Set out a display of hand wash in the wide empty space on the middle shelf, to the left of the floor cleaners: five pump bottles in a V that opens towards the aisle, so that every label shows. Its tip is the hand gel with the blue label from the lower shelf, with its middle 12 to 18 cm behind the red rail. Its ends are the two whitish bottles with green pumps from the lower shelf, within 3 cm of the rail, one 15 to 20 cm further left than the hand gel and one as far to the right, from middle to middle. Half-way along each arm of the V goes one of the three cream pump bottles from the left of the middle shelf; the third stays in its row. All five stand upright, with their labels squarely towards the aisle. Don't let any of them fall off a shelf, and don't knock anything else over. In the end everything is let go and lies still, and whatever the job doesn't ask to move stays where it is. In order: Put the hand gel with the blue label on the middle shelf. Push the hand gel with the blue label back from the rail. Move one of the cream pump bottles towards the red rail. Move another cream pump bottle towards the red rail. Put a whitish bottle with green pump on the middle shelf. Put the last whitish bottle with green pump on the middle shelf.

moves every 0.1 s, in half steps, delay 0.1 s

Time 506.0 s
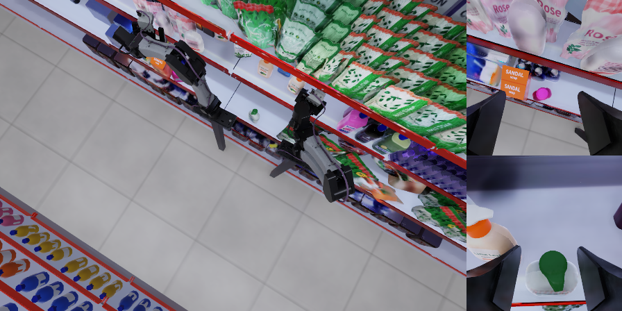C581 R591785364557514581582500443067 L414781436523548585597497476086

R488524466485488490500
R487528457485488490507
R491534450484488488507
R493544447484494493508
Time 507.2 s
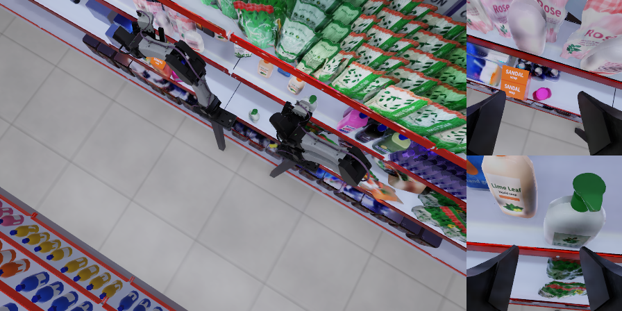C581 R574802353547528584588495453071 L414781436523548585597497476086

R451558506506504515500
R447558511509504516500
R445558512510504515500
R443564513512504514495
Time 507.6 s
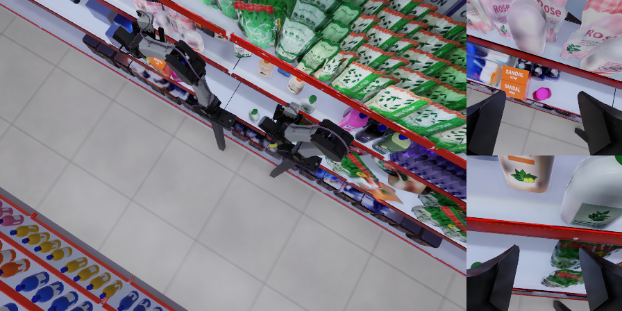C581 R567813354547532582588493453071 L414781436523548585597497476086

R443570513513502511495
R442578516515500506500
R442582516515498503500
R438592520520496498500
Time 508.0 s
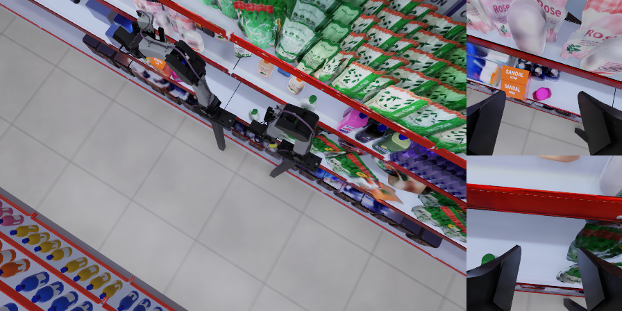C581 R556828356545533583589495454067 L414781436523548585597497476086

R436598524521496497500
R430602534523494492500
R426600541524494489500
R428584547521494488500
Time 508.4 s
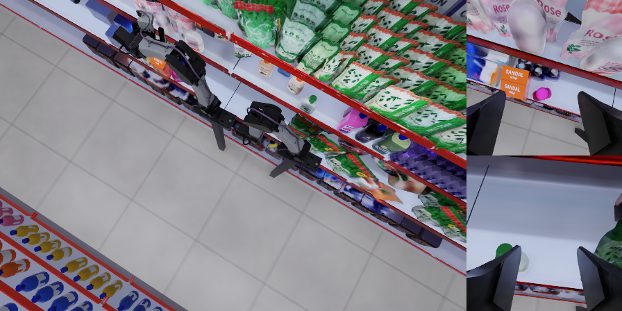C581 R542847362543527586590498456067 L414781436523548585597497476086

R433570548518496488500
R459544537513498486500
R481530527510500485500
R511514508504500482500
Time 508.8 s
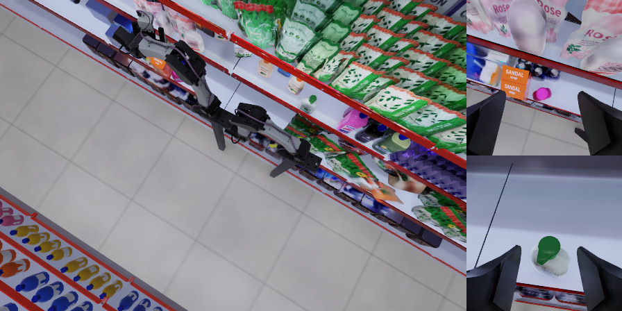C581 R527857370540521589591506458067 L414781436523548585597497476086

R529508498503502480500
R536506491500502479500
R538506490501502481500
R540508489500502479500
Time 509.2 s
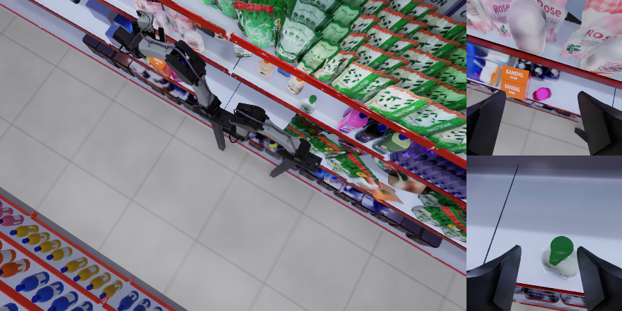C581 R525857371539521590591506459067 L414781436523548585597497476086

R540508489500502479500
R536508491499502482500
R528504493499502487500
R519500494498502492500
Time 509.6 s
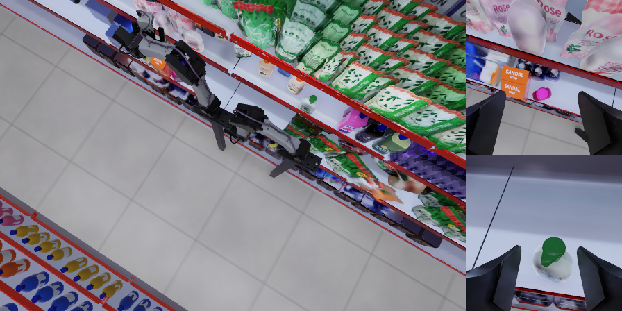C581 R529858370541517589591500458067 L414781436523548585597497476086

R511500496
R507500496
R505500497
hold
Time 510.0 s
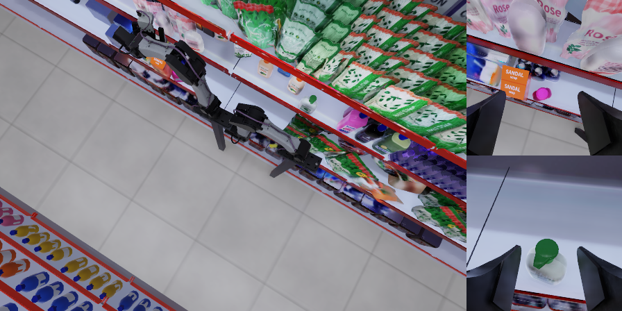C581 R530858370542517589591498458067 L414781436523548585597497476086

hold
hold
hold
hold
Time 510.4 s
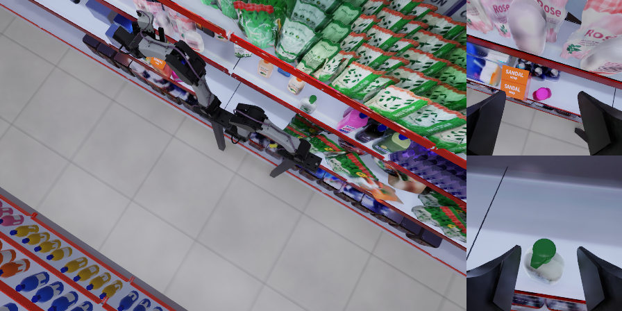C581 R531858370542517589590497458067 L414781436523548585597497476086

hold
R490504510502498504495
R482510521504496507495
R486524533504496507491
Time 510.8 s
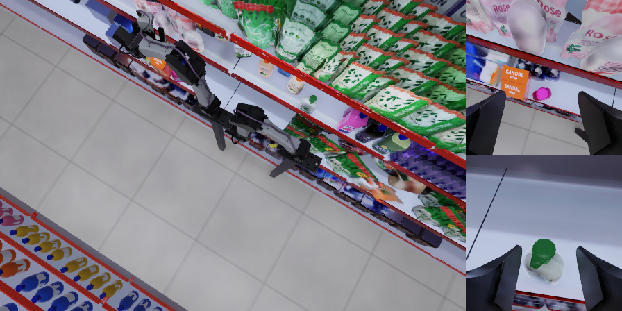C581 R531858371542517589591498458062 L414781436523548585597497476086

R492540539503496505493
R501546531501498502492
R505544525499498503500
R486524519500496509500
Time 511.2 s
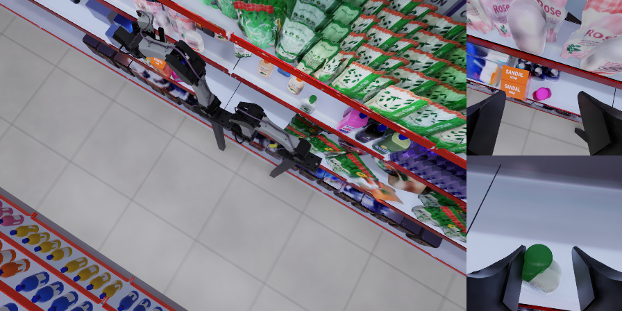C581 R535865374544515588590493456052 L414781436523548585597497476086

R477512517501496511500
R473506513501496511465
R476506511500496509465
R480508509500496509478
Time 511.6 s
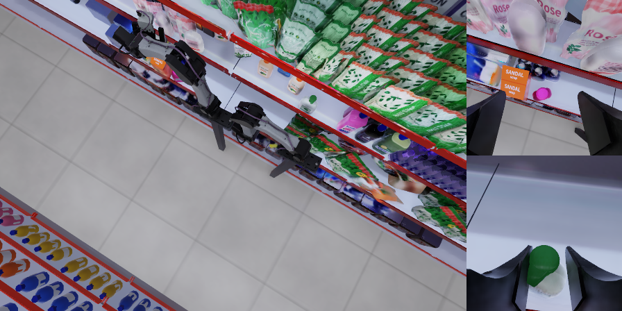C581 R535866375544516588590494456031 L414781436523548585597497476086

R482508508500496509487
R482506508500496509487
R483506507500496509487
R483492507501498511490
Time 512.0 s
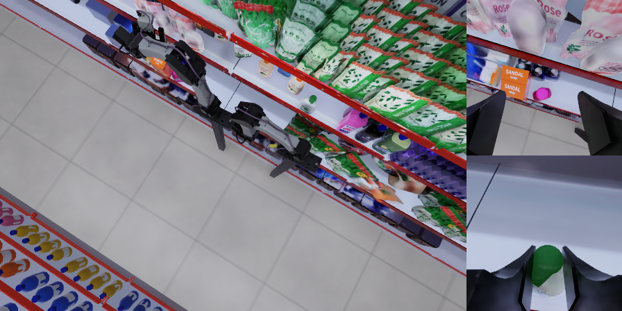C581 R534866375544515589590493457031 L414781436523548585597497476086

R485478506501498511490
R489474501505498513490
R492470498506496515490
R506454485506494515490
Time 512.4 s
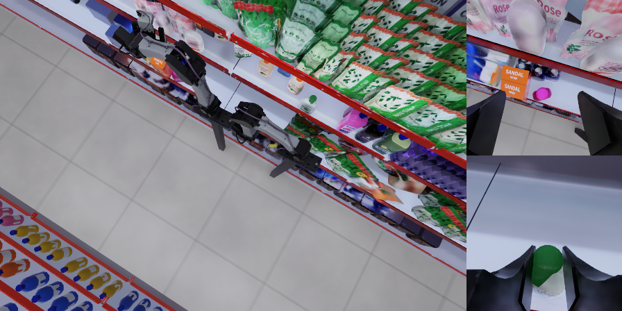C581 R535866375543516589590495457031 L414781436523548585597497476086

R521438472506492511490
R520398471505488502490
R508358477509488495490
R468326500513486495490
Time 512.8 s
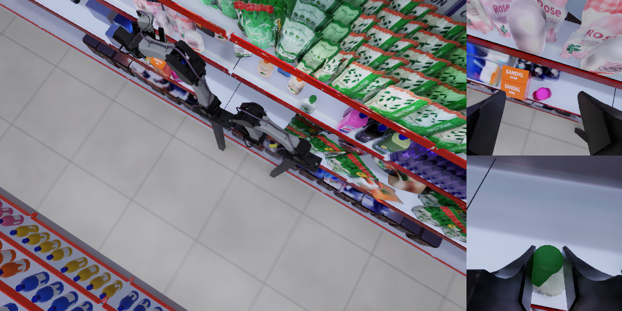C581 R543859369539520590592491462031 L414781436523548585597497476086

R440314515516486496490
R427314524517488498490
R432322522515490494490
R439328518513492491490
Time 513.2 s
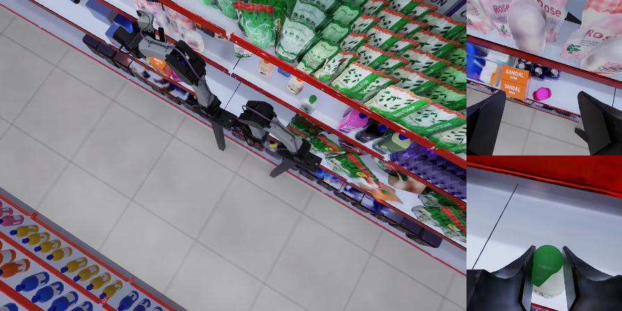C581 R533836372532515594595495469031 L414781436523548585597497476086

R440332515512494489490
R440332515513496491490
R437328519514498492490
R440334519512500493490
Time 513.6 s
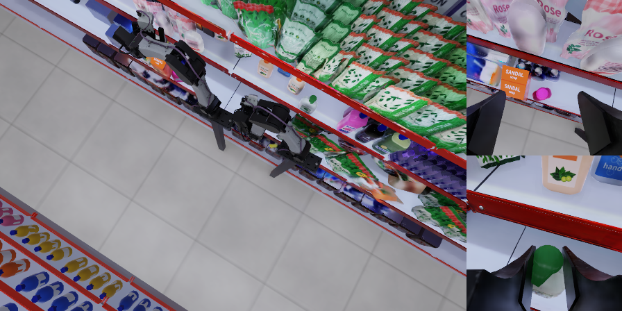C581 R521810377526507596597496475031 L414781436523548585597497476086

R447340520513502495490
R455354522511502496490
R462364526510502497490
R473374542511502499490
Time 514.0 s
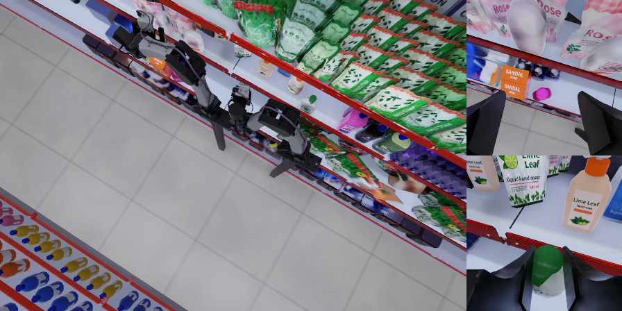C581 R512792382525501597597496475031 L414781436523548585597497476086

R480378559512502500490
R495400562511504503490
R504420557509504504490
R500442532506500503490
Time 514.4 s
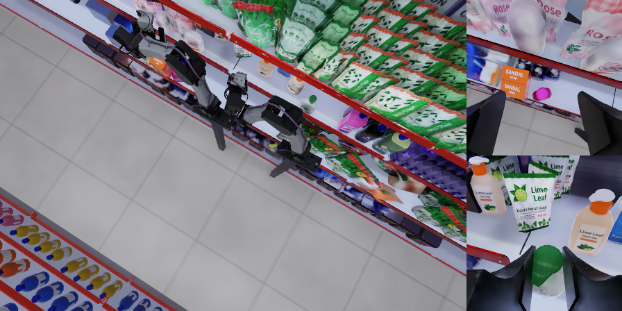C581 R511781391530497595595499470031 L414781436523548585597497476086

R492456514505496502490
R488464502505492502490
R488464502504492503490
R488466502505492504490
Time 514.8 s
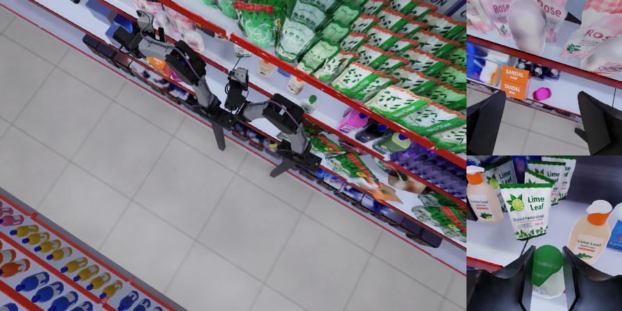C581 R512780392531497595595497469031 L414781436523548585597497476086

R488466502505494504490
R489464501506494506490
R493466499506496506490
R496470497505498504490
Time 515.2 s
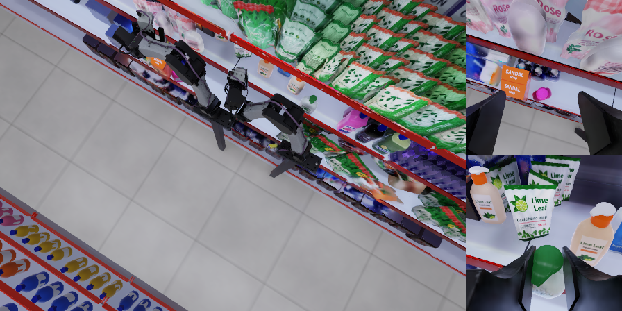C581 R510778393528496596596497472031 L414781436523548585597497476086

R499478498
R499488498
hold
hold
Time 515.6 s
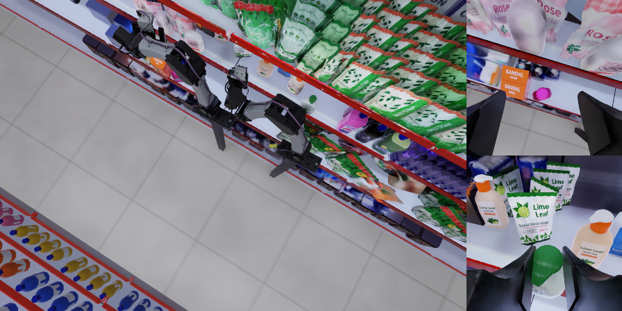C581 R510775393528496596596498472031 L414781436523548585597497476086

hold
R504498511
R505494522502500499490
R507494542503500494490
R513496561502502487490
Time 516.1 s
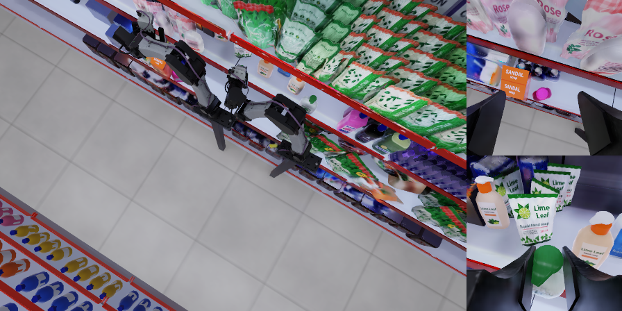C581 R510774395528495596596499472031 L414781436523548585597497476086

R515516569500502484490
R510542568497500481490
R502570554490498482490
R497578545489496483490
